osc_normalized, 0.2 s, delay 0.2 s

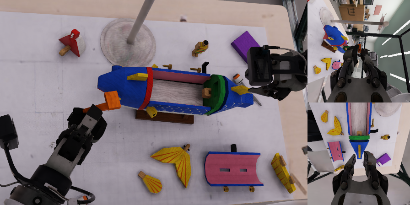R 371 -224 196, 2 39 -92, 100 -8 -1, 24. L 289 128 271, 84 -53 -11, 11 -3 99, 5. Camera 147 199 852, 26 -28 -92, -8 -96 27

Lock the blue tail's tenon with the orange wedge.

[0.006, 0.025, -0.043, -0.002, 0.006, 0.000, 0.60, 0.000, 0.000, 0.000, 0.000, 0.000, 0.000, 1.00]
